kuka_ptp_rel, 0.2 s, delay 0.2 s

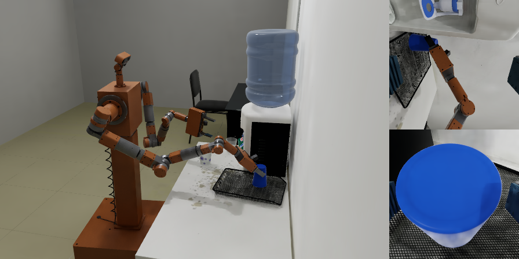R joints 151 -94 -78 -53 6 66 -23, 803 -237 92, 74 20 -64, 26 -97 0, 88. L joints -100 -109 148 -118 36 63 -116, 533 -14 236, 87 -47 -13, 16 1 99, 88. Torso joints 0. Base. Camera 642 -1913 922, -10 93 -34, 99 11 0

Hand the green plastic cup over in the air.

R: PTP_REL {A1 0.00, A2 -0.02, A3 0.00, A4 -1.15, A5 -0.05, A6 1.22, A7 0.15}
R: GRIP(87.7)
L: GRIP(88.0)
